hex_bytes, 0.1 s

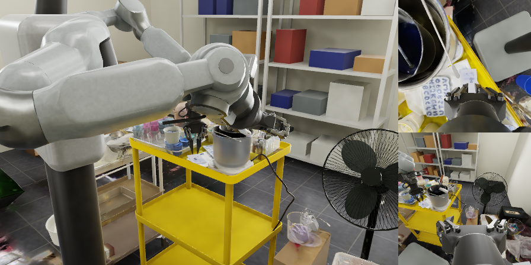R 147 263 707, 39 57 72, 89 -3 -45, 89. L -16 500 1158, 0 100 0, -96 0 -28, 21. Camera 536, 0 34 94, 100 0 0

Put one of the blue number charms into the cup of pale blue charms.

8008008008008008000007FE7FF7F8808800807C59
